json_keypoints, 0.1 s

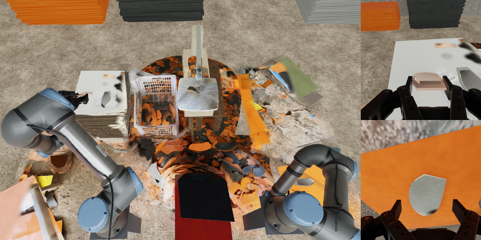R 100 -782 -498, -3 -54 -84, 99 -12 4, 87. L 712 663 4, 86 -11 -50, -12 -99 0, 55. Camera -94 46 1073, 49 1 -87, -2 -100 -2
{"right": {"points": [103.7, -717.3, -396.9, 47.1, -775.6, -500.1, 153.1, -788.8, -495.5]}, "left": {"points": [609.2, 675.3, 63.6, 707.7, 625.4, 3.5, 717.0, 699.8, 3.7]}}

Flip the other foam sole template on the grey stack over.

{"right": {"points": [104.2, -715.3, -413.8, 46.7, -774.1, -516.4, 153.3, -787.9, -511.8]}, "left": {"points": [598.4, 677.5, 52.8, 693.6, 648.2, -16.4, 698.0, 682.3, -16.3]}}
